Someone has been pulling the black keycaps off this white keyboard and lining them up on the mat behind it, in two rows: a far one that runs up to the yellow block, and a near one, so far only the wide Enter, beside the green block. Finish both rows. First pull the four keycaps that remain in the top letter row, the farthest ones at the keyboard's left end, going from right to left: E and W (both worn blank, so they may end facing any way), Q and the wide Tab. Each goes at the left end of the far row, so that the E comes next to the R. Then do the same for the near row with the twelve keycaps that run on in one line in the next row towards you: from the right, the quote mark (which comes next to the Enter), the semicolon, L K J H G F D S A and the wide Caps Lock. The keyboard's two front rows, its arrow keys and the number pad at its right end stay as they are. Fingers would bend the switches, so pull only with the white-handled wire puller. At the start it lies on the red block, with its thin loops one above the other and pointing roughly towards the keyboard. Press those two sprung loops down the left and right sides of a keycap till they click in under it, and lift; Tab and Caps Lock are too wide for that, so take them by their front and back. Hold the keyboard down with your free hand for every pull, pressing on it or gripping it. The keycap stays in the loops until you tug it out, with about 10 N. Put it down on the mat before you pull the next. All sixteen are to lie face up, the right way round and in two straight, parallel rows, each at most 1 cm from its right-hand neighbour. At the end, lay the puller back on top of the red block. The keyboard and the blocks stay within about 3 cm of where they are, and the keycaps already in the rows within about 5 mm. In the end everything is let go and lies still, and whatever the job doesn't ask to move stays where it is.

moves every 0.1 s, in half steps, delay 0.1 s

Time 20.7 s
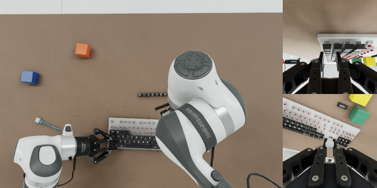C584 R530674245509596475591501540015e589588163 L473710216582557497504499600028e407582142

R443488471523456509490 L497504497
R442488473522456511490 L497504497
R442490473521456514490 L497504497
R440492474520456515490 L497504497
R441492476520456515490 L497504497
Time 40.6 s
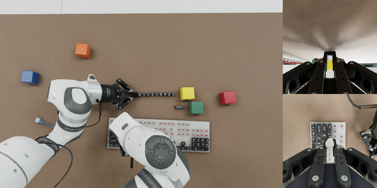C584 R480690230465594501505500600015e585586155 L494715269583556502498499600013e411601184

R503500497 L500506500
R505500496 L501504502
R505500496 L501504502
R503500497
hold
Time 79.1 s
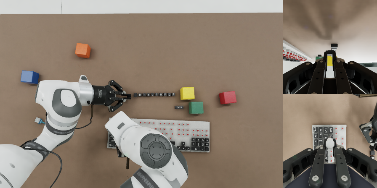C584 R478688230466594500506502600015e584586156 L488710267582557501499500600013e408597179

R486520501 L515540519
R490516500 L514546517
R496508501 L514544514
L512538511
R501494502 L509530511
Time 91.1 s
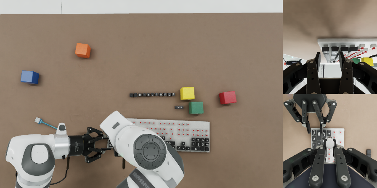C584 R475686231466594501504501600015e583587157 L465709220582558497505498600042e406582142

R509490495 L488440551
R509492495 L520454538494502499500
R509496495 L538466521494504499500
R506500495 L549472512493504501500
R503502495 L549474509493504501500
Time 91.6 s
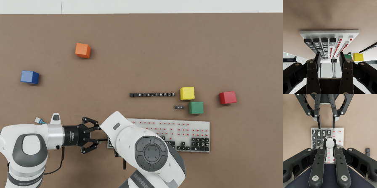C584 R476685230466594502505500600015e584586156 L466704228582557498504498600042e405582145

R500502497 L542476507493502501500
L537476504
L531478500
L530476499
L531476500
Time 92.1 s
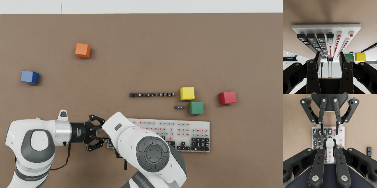C584 R476685230466594501505501600015e584586156 L471704229582557495506499600042e406583148

L533474499
L533474499
L527474499
L520474499
L516474500
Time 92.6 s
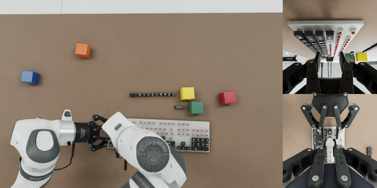C584 R476685230466594501505501600015e584586156 L474704229582557495507499600042e406583148

L513474500
L510476500
L506480498
L497484497
L493488495
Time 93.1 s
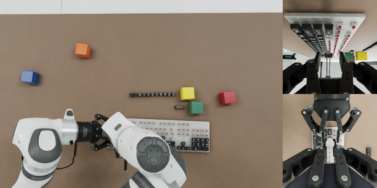C584 R476685230465594501505500600015e584586156 L477702230582557494506501600042e406583148

L493490495
L494494492
L496500488
L496504488
L497504490
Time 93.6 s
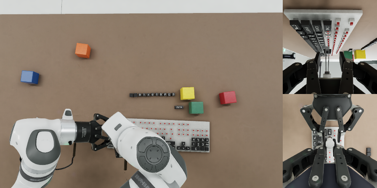C584 R476685230465594501505500600015e584586156 L476700230582557496505501600042e406583146

L499502496
hold
hold
hold
L500500500502500499460
L500500500502500499460
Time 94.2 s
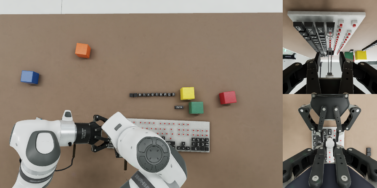C584 R476685230465594501505500600015e584586156 L476701229582557495505501600041e406583145

L500500500502500499460
L500500500502500499476
L500500500502500499486
L500500500502500499486
L500500500502502499486
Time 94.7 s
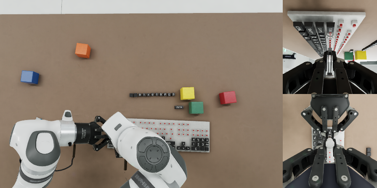C584 R476685230465594501505500600015e584586156 L476701229582557496505501600013e406583145

hold
hold
hold
hold
hold
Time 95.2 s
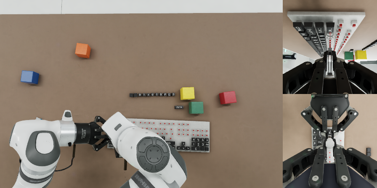C584 R476685230465594501505500600015e584586156 L476701229582557496505500600013e406583145

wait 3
R500480500 L501506502
R500458500 L501514502
R500438500 L501520502
R502420499 L501528502
R500424500 L484532503
R497428500 L467536504499498506490
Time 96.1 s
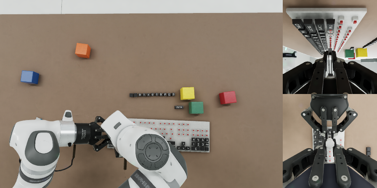C584 R475681231466594500504502600015e584586156 L476700229583555496506499600013e406583146

R503448495 L457526530499498506490
R512468493 L455516555498498504490
R517480489 L465514552
R517484489 L484516572497500505490
R517486489 L503520586495500504490
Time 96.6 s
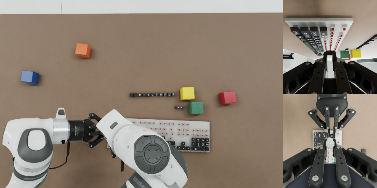C584 R474676231464593501504500600015e585586155 L470700233583556499503498600013e405583147

R514488491 L514524602494500505490
R511494494 L512528591493500504490
R506504495500512500490 L519538596492498506490
R502510499500522500490 L524544599492498506490
R498512501500530500490 L532546606492496506490
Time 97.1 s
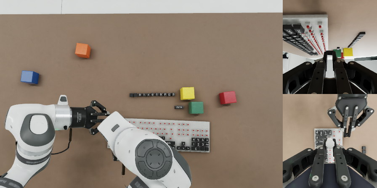C584 R476674230465594501508502600015e586585152 L473700248584555500503497600013e405586158

R494508502503524500490 L531544588492498506490
R490510503504524499490 L540552584492498506490
R488510504506528498490 L545560584492498506490
R488512504507532499490 L552566589494496508490
R484514503507538499490 L552574579494496508490
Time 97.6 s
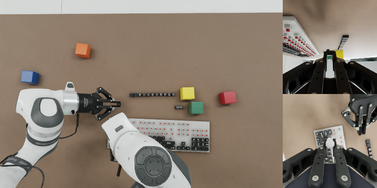C584 R476675230466594506528503596015e586584151 L479704261584555500501497600013e406591171

R484518503507544499490 L549582566492496506490
R481520502507548499490 L534568547494496505490
R478522502507550499490 L521550535494496505490
R476526502506550501490 L511532527495496504490
R473528504506550501490 L506522523497496505490
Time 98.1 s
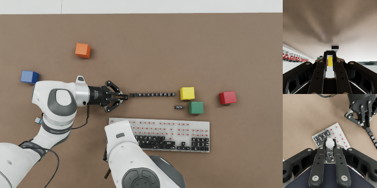C584 R475678229472594517555501584015e585584151 L484712266583555500501499600013e407597180

R469532507504550502490 L505524519497496505490
R466538509504550502490 L505532519497496505490
R465542511503550503490 L506530513495498504490
R463542512503548503490 L506528513
R463540515501548502490 L506524513
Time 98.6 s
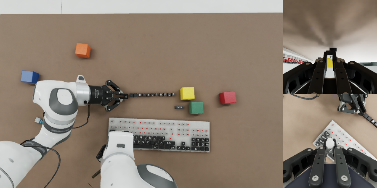C584 R474682228480594527581500559015e583585151 L484713267583556501500499600013e408598181

R464534516503548500490 L506520513
R464526516502534499490 L504518512
R466524515503534500490 L504518512
R467526517503538500490 L505516509
R470528517504544499490 L504512507
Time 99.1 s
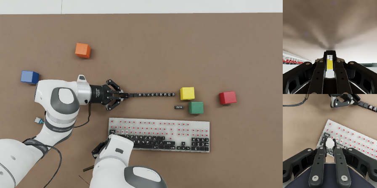C584 R473686228488594531595501533015e580587154 L484715268582557501500499600013e408599182

R469528515503548497490 L501506504
R469526515503548497490
R467524517504548499490 L496502498
R467522519504532499490 L495502497
R470520520504516499490 L495502497
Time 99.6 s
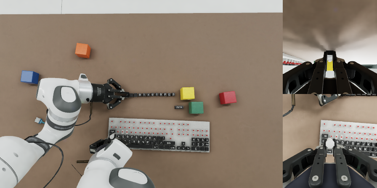C584 R473688228500594533600500500015e576589156 L485716269582557500499500600013e408600183

R471518521504506499490 L495502497
R474516519 L495502497
R474514516 L495502497
R473514514506498498490 L495502497
R476514512 L496502495
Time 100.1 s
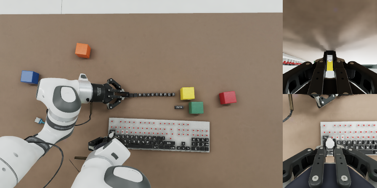C584 R472689229502594533600500494015e574590158 L485716269582557500499500600013e408600183

R481512508 L497502497
R489506506 L499502496
R498500504 L499502496
R504494502 L499502496
R506494498 L499502496
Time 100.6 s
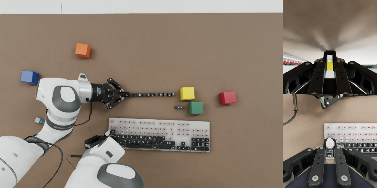C584 R469691230502594535600500495015e571592160 L485716269582557500499500600013e408600183

R506494498 L499502496
R506496495 L499502496
R506496495 L499502496
R506496495 L499502496
R506496495 L499502496
R506496495 L499502496
R506496495 L499502496
R506498495 L499502496
R505500496 L499502496
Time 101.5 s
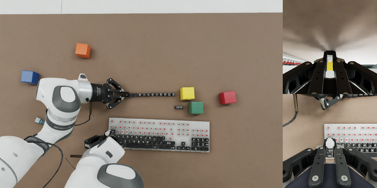C584 R469690230502594535600500495015e571592159 L485716269582557500499500600013e408600183

R503502497 L499502496
L499502496
L499502496
L499502496
L499502496
L499502496
L499500496500500500514
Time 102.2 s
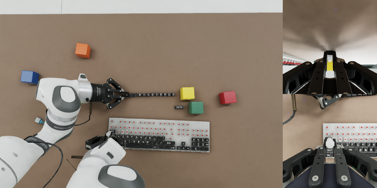C584 R470690230503594535600499495015e571592159 L485716269582557500499500600013e408600183

L499500496500500500514
L499498496500500500514
L500492500500500500507
R498504501 L499480506
R497508500 L499468506
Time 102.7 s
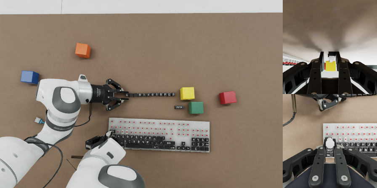C584 R470690230502594535600499495015e571592159 L485716268582557500500501600028e407599182

R497510500 L478452495
R499514498 L457434486
R497512500 L439426467502500499500
R497510500 L433422449
R497508503 L431424438
R497508503 L436432428503504497500
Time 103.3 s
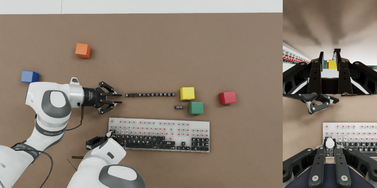C584 R470691229502594535600499496015e571592159 L476712263581559499499502600028e405595177

R497506503 L441440424505504496500
R497506503 L445444423506506495500
R497506503 L464450447506504495500
R497506503 L466452445508504494500
R498506504 L468452441508504494500
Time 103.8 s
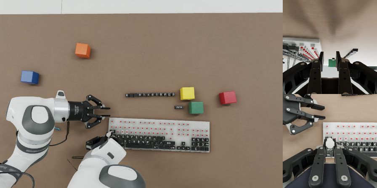C584 R470691229502594535600499495015e571592159 L465709248580559498500504600028e403588163

R498504504 L462454431508504494500
R498504504 L471452452508504494500
R497502503 L474452446508504494500
R497502503 L478454441509504492500
L476456429511504494500
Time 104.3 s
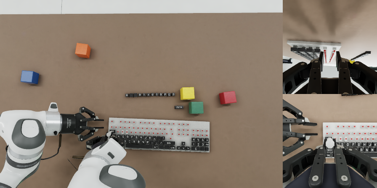C584 R470692229502594535600499495015e571592159 L459709237580559496501504600028e403585155

L484460420511504494500
L496460416511504494500
L506462415509502492500
L530464432511502491500
L547464454511500491500
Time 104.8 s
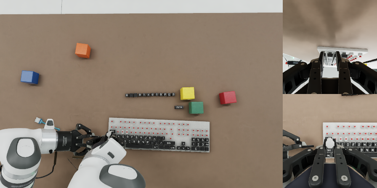C584 R470692230502594535600500495015e571592159 L455711217579560493504506600028e404582143

L561464474512500490500
L562464488514500491500
L554466497512500493500
L540464508512498493500
R502502499 L538464515512498493500
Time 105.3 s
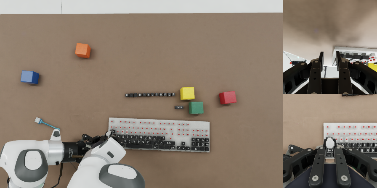C584 R470692230502594535600500495015e571592160 L461712209580560492506506600028e406582137

R502504499 L538462521512498493500
R502504499 L540462521512498493500
R502506499 L543464521512498493500
R502506499 L545464520512498493500
R502506499 L545464520512498493500
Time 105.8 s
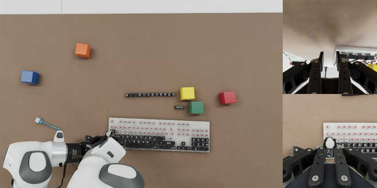C584 R470693230502594535600499495015e571592160 L464713208580560492506505600028e406582137

R502504499 L539464520511498491500
L533464522511498491500
L529462526511498491500
L527462527511498491500
L527462527511498491500
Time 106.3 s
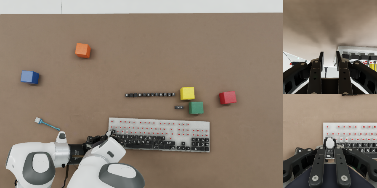C584 R470693230502594535600499495015e571592160 L466713207580560492506505600028e406582136

L527462527511498491500
L525464524511498491500
L519468523508500494500
L511476520506500495500
L503488510
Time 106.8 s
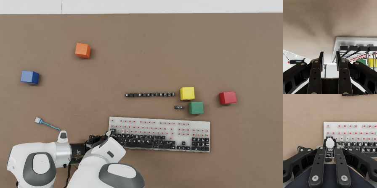C584 R470693230502594535600499495015e571592160 L469708211582558496506500600028e406582135

hold
L498504494
L499506493
L499506493
L499506493
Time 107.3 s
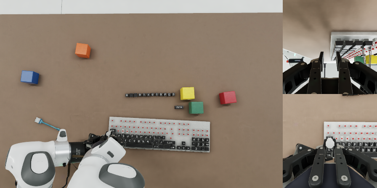C584 R469693230502594535600500495015e571592160 L469707212582557496505499600028e406581134

L498508494
L498508494
L497506497
L499504498
hold
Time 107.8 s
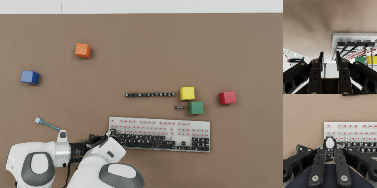C584 R469693230502594535600500495015e571592160 L469708211582557496505500600028e406581135

hold
R503510497 L501508504
R503516497 L501512507
R503518497 L501512507498502501500
R503518500 L500512510
R501516502 L502512512
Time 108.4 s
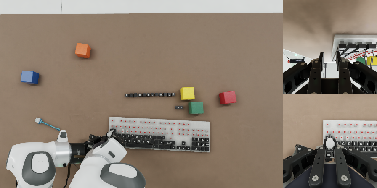C584 R470696229502594535600500495015e571592160 L469709210582557495506501600028e406582136

R497514503 L500510513
R494510499 L501512514
R494510499 L501514514
R494510499 L503512516
R494510499 L501512517
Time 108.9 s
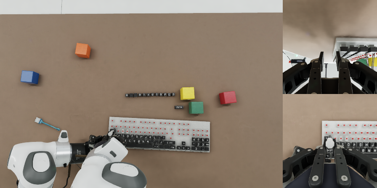C584 R471696229502594535600500495015e571592160 L469710209582557494506501600028e406582137

R494510499 L501512517
R494510499 L502510519
R494510499 L502510519
R494510499 L501510520
R494510499 L501510520
R493510498 L501510520
R493510498 L501510520
R493510498 L502510519
R493510498 L502510519
R495510497 L501510520
R495510497 L501510520
R494504502 L501510520
R492498506 L502510519
R492498506 L502510519
R492498506 L501510520
R492498506 L501510520
R492498506 L501510520
R494498505 L502510519
R494498505 L501510520
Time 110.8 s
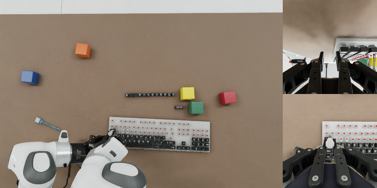C584 R471696230502594535600500495015e570593160 L469710209582557494507501600028e406582137

R494498502 L501510520
R496498501 L501510520
R494498499 L502510519
R496498498 L502510519
R496498498 L501510520
R496498498 L501510520
R496498498 L501510520
R497498500 L502510519
R497498500 L502510519
R497498500 L501510520
R497498500 L501510520
R497498500 L501510520
R497498500 L501510520
R497498500 L501510520
R497498500 L502510519
R497498500 L502510519
R497498500 L501510520
R497498500 L501510520
R497498500 L501510520
R496498498 L501510520
R493498498 L502510519
R493498498 L502510519
R493498498 L501510520
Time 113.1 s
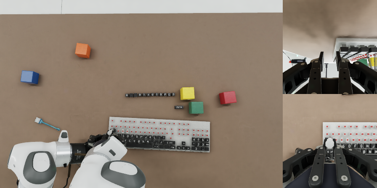C584 R470696231502594535600500495015e570593161 L469710209582557494507501600028e406582137

R495498497 L501510520
R495498497 L501510520
R496498498 L502510519
R496498498 L502510519
R496498498 L501510520
R496498498 L501510520
R496498498 L501510520
R496498498 L501510520
R496498498 L501510520
R496498498 L502510519
R496498498 L501510520
R496498498 L501510520
R496498498 L501510520
R497498497 L501510520
R497498497 L501510520
R497476497 L502510519
R497454497 L501510520
R499440498 L501510520
R500428500 L501510520
R503426500 L501510517
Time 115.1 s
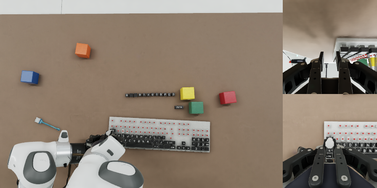C584 R469695230502594534600499495015e570593161 L469710209582557494507501600028e406582137

R507428499501502502490 L500510516
R515444496 L497488513
R521456494 L498468510
R523462494 L478458523500498490514
R525464493 L458450534498498476514
